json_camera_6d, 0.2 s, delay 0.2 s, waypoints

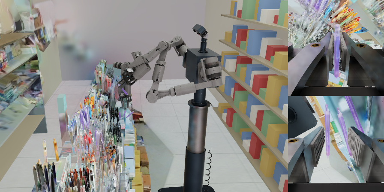R -148 76 2179, 2 92 40, -93 -13 35, 33. L -129 -61 1546, -70 62 36, -41 -76 51, 8. Camera 912, 0 -94 -34
{"right": {"position": [-0.148, 0.076, 2.179], "rotation": [-0.374, 0.374, -0.849, -0.927, -0.131, 0.351], "gripper": 0.033}, "left": {"position": [-0.129, -0.061, 1.546], "rotation": [-0.588, -0.210, -0.781, -0.409, -0.756, 0.511], "gripper": 0.008}}

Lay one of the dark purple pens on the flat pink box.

{"right": {"position": [-0.114, 0.104, 2.215], "rotation": [-0.390, 0.318, -0.864, -0.921, -0.141, 0.364], "gripper": 0.034}, "left": {"position": [-0.129, -0.061, 1.546], "rotation": [-0.588, -0.210, -0.781, -0.410, -0.755, 0.511], "gripper": 0.000}}
